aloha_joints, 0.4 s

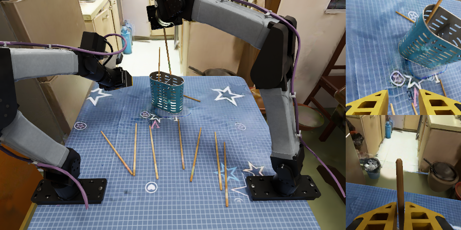R joints 50 116 125 -37 41 13, 430 40 373, 93 9 -35, 13 -99 10, 4. L joints -14 72 48 -20 15 -16, 333 181 173, 61 -42 -68, -21 -91 37, 26. Camera -319 21 582, 76 -2 -65, -2 -100 0
[-0.253, 1.263, 0.844, -0.356, 0.256, -0.283, 0.28, 0.878, 2.027, 2.189, -0.645, 0.721, 0.231, 0.04]

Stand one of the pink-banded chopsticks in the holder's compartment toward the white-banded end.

[-0.238, 1.199, 0.826, -0.696, 0.100, -0.470, 0.29, 0.891, 2.083, 2.017, -0.056, 0.763, 0.008, 0.00]
